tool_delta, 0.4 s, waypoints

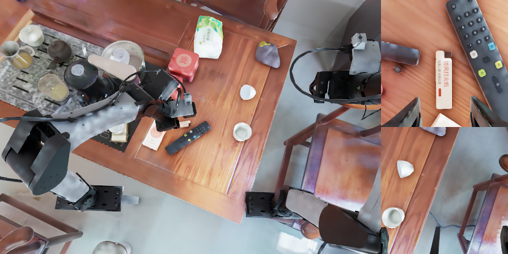R 352 503 266, 2 88 47, 100 -2 -1, 98. L -41 753 271, 39 92 7, 20 -1 -98, 43. Camera 819, 1 95 31, 100 -1 0

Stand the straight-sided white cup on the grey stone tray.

R500500500 L575531471503497493520
